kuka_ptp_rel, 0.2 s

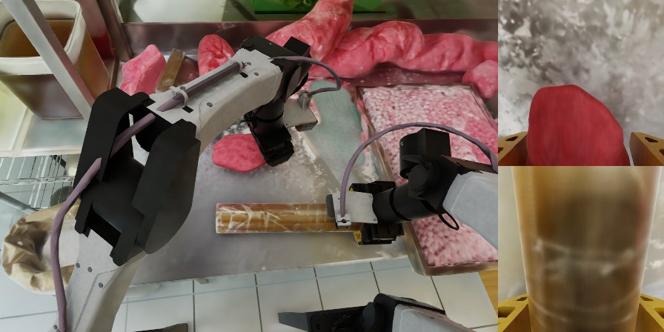R joints -17 75 35 -45 -11 -105, 200 -259 28, 14 16 -98, 99 -5 13, 58. L joints -40 137 120 -65 4 32, 372 -96 48, 6 -13 -99, -95 -31 -1, 64. Camera 58 5 561, 45 -9 -89, -10 -99 5

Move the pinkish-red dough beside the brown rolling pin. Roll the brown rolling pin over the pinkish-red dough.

R: PTP_REL {A1 0.07, A2 0.50, A3 0.21, A4 -0.07, A5 0.07, A6 0.04}
R: GRIP(17.5)
L: PTP_REL {A1 -0.71, A2 2.21, A3 3.56, A4 -1.92, A5 0.84, A6 7.62}
L: GRIP(24.3)
